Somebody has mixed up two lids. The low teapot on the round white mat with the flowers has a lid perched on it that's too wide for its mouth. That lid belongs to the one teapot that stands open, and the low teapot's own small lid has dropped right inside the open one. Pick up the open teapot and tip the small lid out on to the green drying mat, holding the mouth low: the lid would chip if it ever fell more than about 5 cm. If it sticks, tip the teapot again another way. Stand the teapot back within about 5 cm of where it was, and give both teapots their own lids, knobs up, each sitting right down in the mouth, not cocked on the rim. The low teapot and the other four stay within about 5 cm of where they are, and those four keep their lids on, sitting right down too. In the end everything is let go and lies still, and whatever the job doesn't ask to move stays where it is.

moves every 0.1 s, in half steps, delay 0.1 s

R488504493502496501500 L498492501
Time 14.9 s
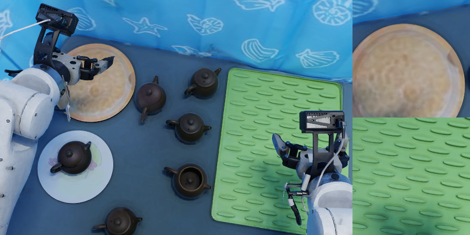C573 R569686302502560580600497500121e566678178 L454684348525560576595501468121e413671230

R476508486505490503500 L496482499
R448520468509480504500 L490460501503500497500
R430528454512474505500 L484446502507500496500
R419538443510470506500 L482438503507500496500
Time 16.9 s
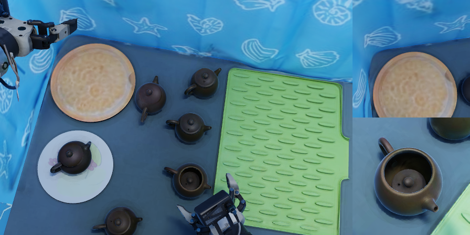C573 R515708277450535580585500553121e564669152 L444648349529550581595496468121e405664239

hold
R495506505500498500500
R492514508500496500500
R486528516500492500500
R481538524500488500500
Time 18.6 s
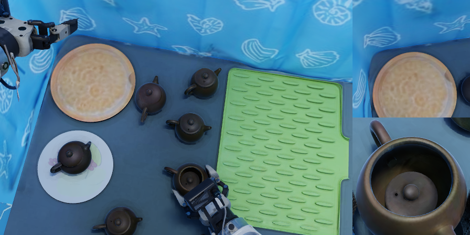C573 R510724284445535576581501559087e562675164 L444648349530550581595496468121e405664239

R500500500500500500473
R500500500500500500473
R500500500500500500473
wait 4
R500492500
R500482500
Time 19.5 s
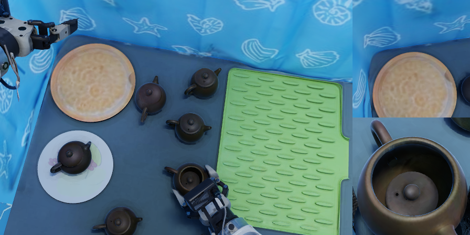C573 R510724284445535576581501559087e563675163 L444648349530550581595496468121e405664239

R502462501
R505446503
R512438507503502497490
R518438512504504493490
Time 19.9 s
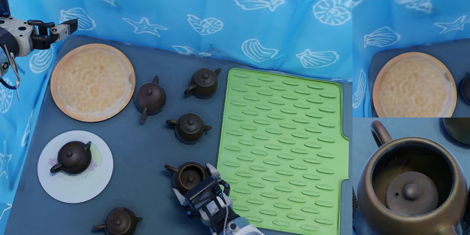C573 R511714285446536576581499558087e564674162 L444648349530550581595496468121e405664239

R530444519509504481490
R535450524515502471490
R542468526522496457490
R545482529524492448490
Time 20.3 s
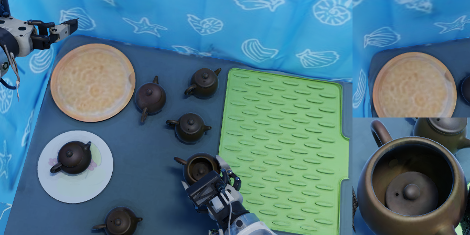C573 R519707289456540580577472557087e568673163 L444648349530550581595496468121e405664239

R547492529522490444490
R546492531520490443490
R546494531517488440490
R544492532515488440490
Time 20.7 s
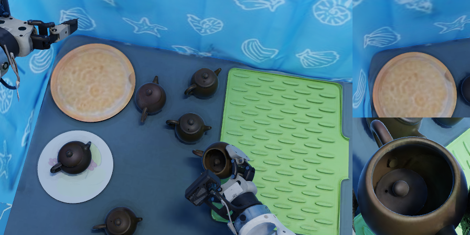C573 R528708294467545583556439556087e576672168 L444648349530550581595496468121e405664239

R546492531511486441490
R543492530509484442490
R546492531507482442490
R546494531503482441490
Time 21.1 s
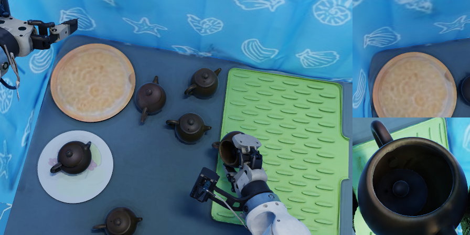C573 R537708300478553582519420556087e585670177 L444648349530550581595496468121e405664239

R550494532501482442490
R546492533502478444490
R541496529500474444490
R533500524497472443490
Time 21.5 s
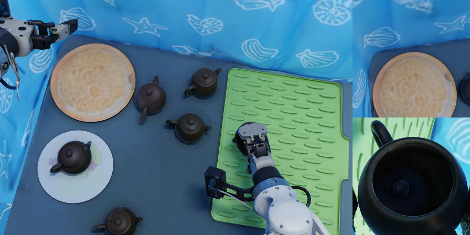C573 R547708305489560579475421556087e594665187 L444648349530550581595496468121e405664239

R524504519496468445490
R517504516494462448490
R511504511496458447490
R508504508496456447490
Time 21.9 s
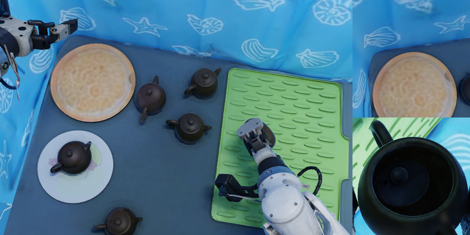C573 R550710307493567574433442546087e602657198 L444648349530550581595496468121e405664239

R503508503497454449490e540432564
R503506505497454451490e536428565
R508502506499452451490
R506500509499452451490
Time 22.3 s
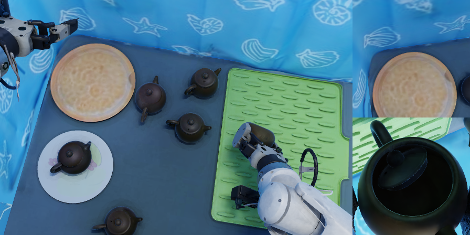C573 R550714306493572569404476515087e608642212 L444648349530550581595496468121e405664239

R506500507499460459490
R504496509501464465490
R503492510502474475490
R503490510502484485490
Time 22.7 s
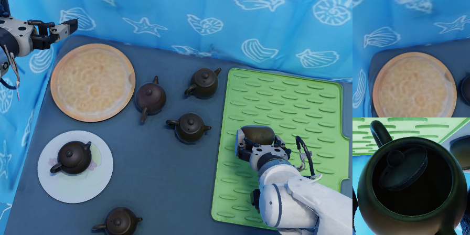C573 R551714307494574567400497495087e610632220 L444648349530550581595496468121e405664239

R500492508507492494490
R499496504512498499490
R499498502519500501490e499498502
R500500500523500502490e498500501
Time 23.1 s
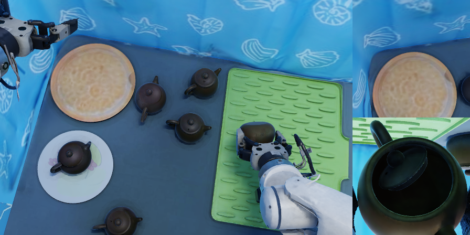C573 R551713308494568573400499492087e610630222 L444648349530550581595496468121e405664239

R499500498525498502490
R498498499525500502490
R501502496523500502490
R499500498525500502490e493512506
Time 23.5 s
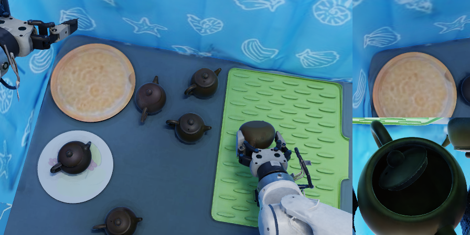C573 R551712308492551586400499491087e609632222 L444648349530550581595496468121e405664239

R502494499521502501490e493500514
R496488499515498500490
R497486503508498500490
R501494502
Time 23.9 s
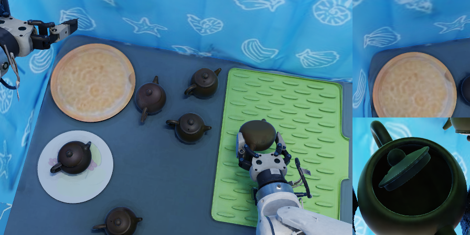C573 R550711308492543590400500491087e609633222 L444648349530550581595496468121e405664239

hold
hold
hold
hold
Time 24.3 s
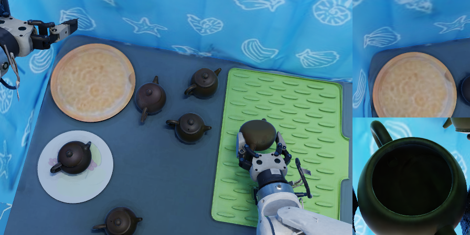C573 R551711308492543590400500491087e609633222 L444648349530550581595496468121e405664239

hold
hold
hold
R500496500495502503490
R500492500489504507490
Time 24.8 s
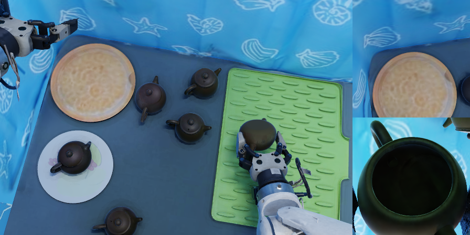C573 R551711308492545589400499492087e609632222 L444648349530550581595496468121e405664239

R499480502487512522490
R499474502488520534490e510480497
R496474501488528549490e509492487
R494478500486534557490
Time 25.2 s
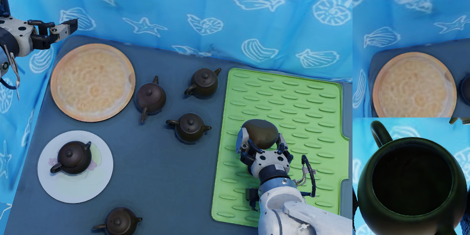C573 R550707308493553585405470510087e611631219 L444648349530550581595496468121e405664239

R489484497488536563490
R483492490490534563490
R475500482487532561490
R468502480487530561490
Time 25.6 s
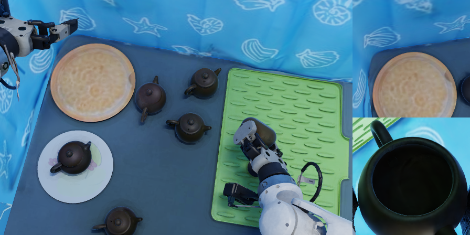C573 R546706305488556582434434535087e612634214 L444648349530550581595496468121e405664239

R458500476490528563490
R458500474490526563490
R455502471487526561490
R455502473485526562490
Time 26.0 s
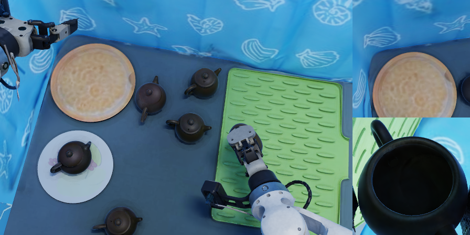C573 R537705300479555581478417551087e612639210 L444648349530550581595496468121e405664239

R453502471486524564490
R453502471485522562490e494528470
R455502471483522562490e494528469
R455502471484522564490
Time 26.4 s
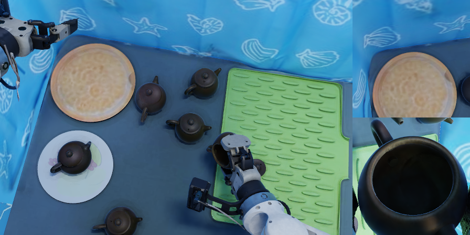C573 R529705296469552580520421559087e611643206 L444648349530550581595496468121e405664239

R455502471482520565490
R455504471480520563490
R455500473478518564490
R453502471478516566490
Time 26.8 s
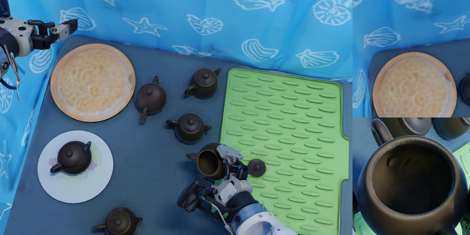C573 R519705290456545578560450563087e609647202 L444648349530550581595496468121e405664239

R461508477478518564490
R465516476475516561490
R473526482480512549490
R477536485485508537490
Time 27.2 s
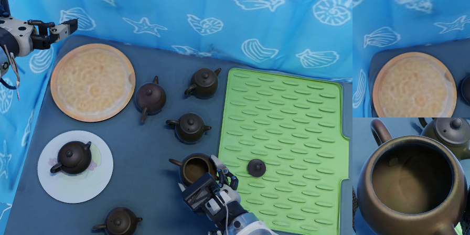C573 R511708285446536576580494559087e606653197 L444648349530550581595496468121e405664239

R487544491491504519490
R495546495496500507490e480526487
R498544499e480524489
R499546498
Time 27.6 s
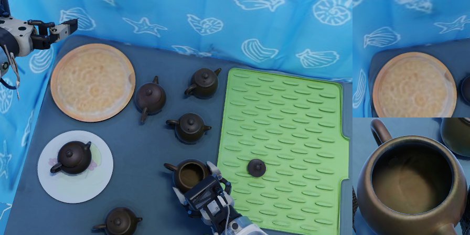C573 R510715284444535576580500559087e603657196 L444648349530550581595496468121e405664239

R498538499
R498532499
R498526499
R498524499
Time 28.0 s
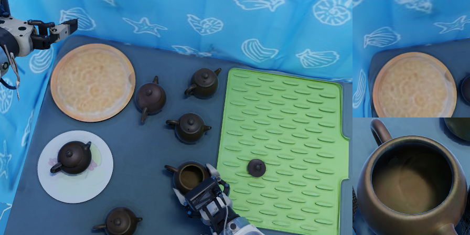C573 R510722284445535576581500559087e600660196 L444648349530550581595496468121e405664239

R498516499
R498510499
R498504499
R497500497
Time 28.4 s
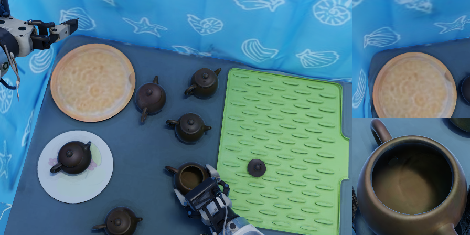C573 R510724285445535576581500559087e599660196 L444648349530550581595496468121e405664239

R495500497
R497500497
hold
hold
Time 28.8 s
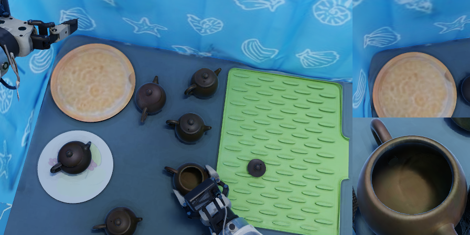C573 R510724284444535576581500559087e599661196 L444648349530550581595496468121e405664239

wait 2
R500500500500502500534
R500500500500502500534
R498500501500500500527
R500500500500500500508
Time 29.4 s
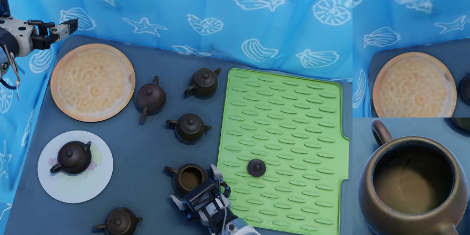C573 R510724284445534576581500559119e599661195 L444648349530550581595496468121e405664239

R500502500
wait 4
R502486499
R503470497
R507440496
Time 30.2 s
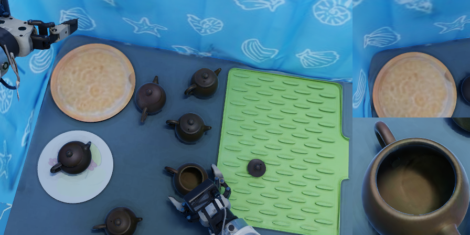C573 R510722283444535576581501559119e601659195 L444648349530550581595496468121e405664239

R509420494
R493418498499498498500
R480426501
R449444511492484486482
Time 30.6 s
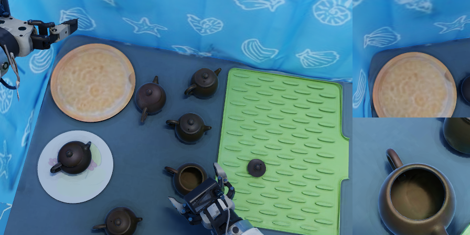C573 R508707282445536575580500559119e604655197 L444648349530550581595496468121e405664239

R427464515482472472482
R403468526482468470472e451528589
R390476529482466472481e425534607
R387482534482468472472
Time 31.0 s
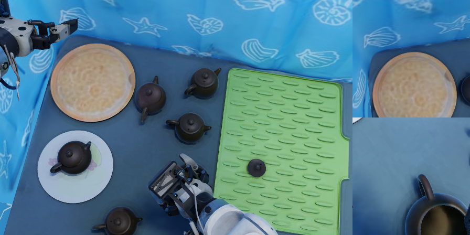C573 R488704285441563551562495578082e593658215 L444648349530550581595496468121e405664239

R391484535484468469481
R388486530481468468473
R388486532481468468481
R388488532481468468472
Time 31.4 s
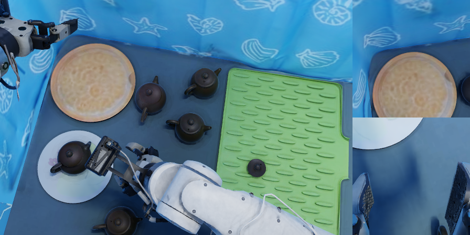C573 R468703289448580529543496590053e572657235 L444648349530550581595496468121e405664239

R393492533479468468481e334446583
R402500530486478477484e354452551
R412508526493490487493
R438520516496496493500
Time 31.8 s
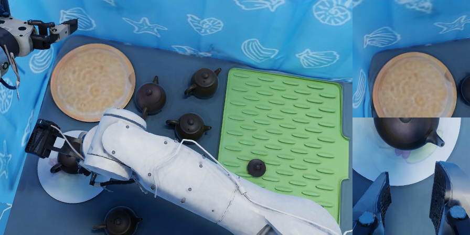C573 R448704294458590511527500596030e545649248 L444648349530550581595496468121e405664239

R453522510
R473518507
R482510503
R492504502
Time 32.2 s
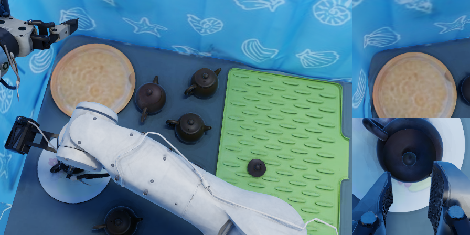C573 R441707296459591511526501596029e535646249 L444648349530550581595496468121e405664239

hold
hold
hold
R498506501
R494512502
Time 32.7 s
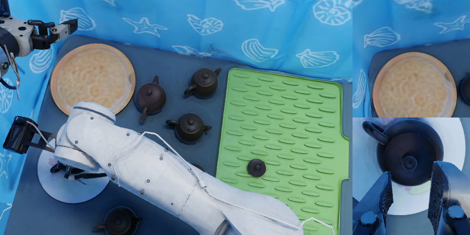C573 R441707296459591511526500596029e533646248 L444648349530550581595496468121e405664239

R493524498
R493532496
R497530497
R499524498
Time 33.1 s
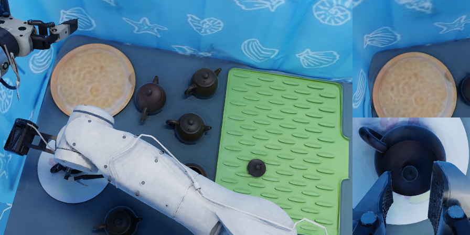C573 R439712296459591511526500596029e531646247 L444648349530550581595496468121e405664239

R501516498
R501512498
R500506500500500500494
R500502500500500500494
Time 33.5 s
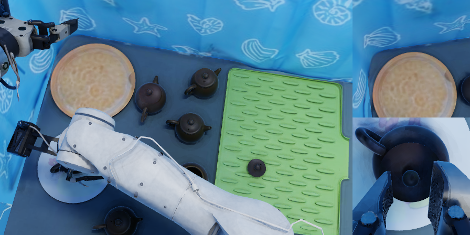C573 R440715296460591511526500596026e531647247 L444648349530550581595496468120e405664239

R499500498500500500488
R499500498500500500488
R499500498500500500489
R500502500500500500491
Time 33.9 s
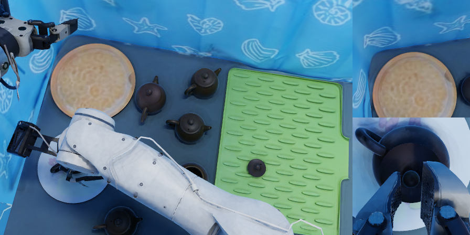C573 R439715296459591511526500597013e531647247 L444648349530550581595496468120e405664239

R500502500500500500492
R502500499500500500493
R502500499500500500495
R500500500500500500504
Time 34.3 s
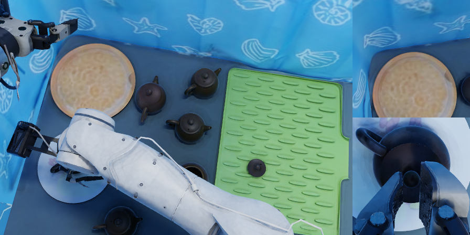C573 R439715295459591511526500597013e531647247 L444648349530550581595496468120e405664239

R501500502
hold
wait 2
R504490499
R508480498
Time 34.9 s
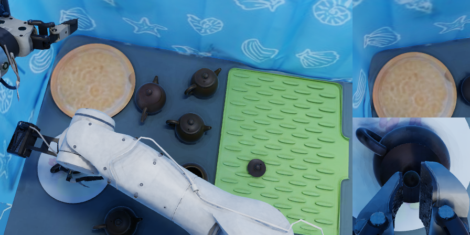C573 R440714295460591511526500597013e533647247 L444648349530550581595496468120e405664239

R514456498
R520440497
R538444494501502502500
R553456490501504502500
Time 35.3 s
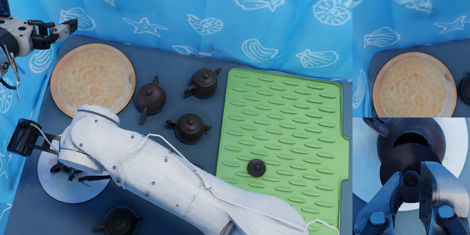C573 R445705294460591511527500596013e540647248 L444648349530550581595496468120e405664239

R581474485500510500500
R596486481501512502500
R605496476501512502500
R607498476500512500500e612504479
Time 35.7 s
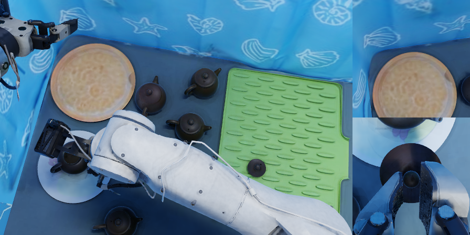C573 R466702290461591514536500593013e561650246 L444648349530550581595496468120e405664239

R607498474500512500500e611496475
R612498477502512499500
R609498475501514502500
R607498476501514502500
